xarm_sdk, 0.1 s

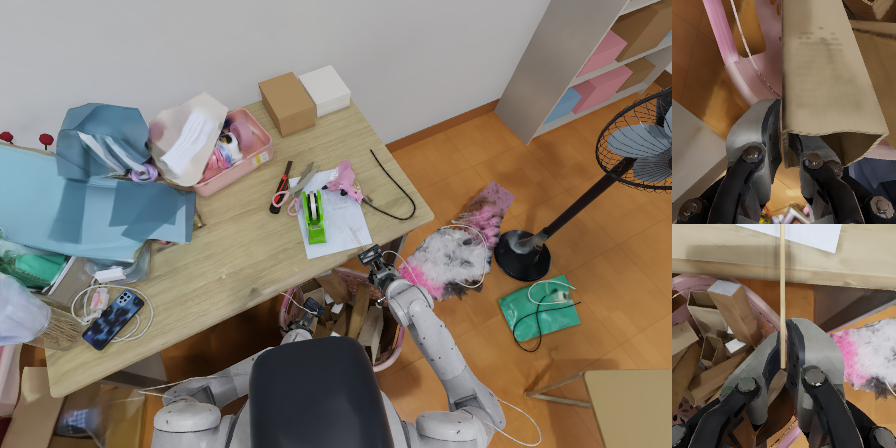R 485 -139 768, 71 33 -63, 51 -85 13, 2. L 336 106 539, 47 10 -87, -46 -82 -35, 3. Camera 48 -29 1874, 47 1 -89, 3 -100 0
right.set_servo_cartesian([484.6, -139.1, 768.3, 168.1, -50.1, 40.2])
right.set_gripper_position(14)
left.set_servo_cartesian([335.8, 106.4, 538.7, -158.5, -19.8, -37.1])
left.set_gripper_position(19)

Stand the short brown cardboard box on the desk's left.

right.set_servo_cartesian([484.5, -139.1, 768.1, 168.3, -50.0, 40.1])
right.set_gripper_position(0)
left.set_servo_cartesian([327.8, 92.8, 594.6, -162.8, -24.9, -42.9])
left.set_gripper_position(4)
